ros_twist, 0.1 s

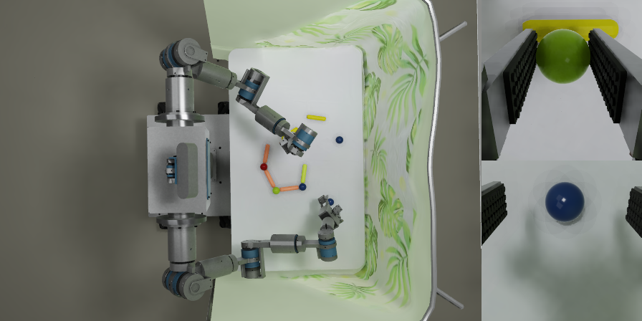R 602 -170 69, 28 21 -94, 59 -80 0, 74. L 423 125 68, 7 19 -98, 82 55 16, 33. Camera 163 26 1991, 2 0 -100, 100 -2 2

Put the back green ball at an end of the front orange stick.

right_twist: {linear: {x: 0.000, y: 0.000, z: 0.000}, angular: {x: 0.00, y: 0.00, z: 0.00}}
right_gripper: {position: 0.075}
left_twist: {linear: {x: -0.102, y: -0.001, z: -0.010}, angular: {x: 0.16, y: 0.26, z: -0.88}}
left_gripper: {position: 0.023}
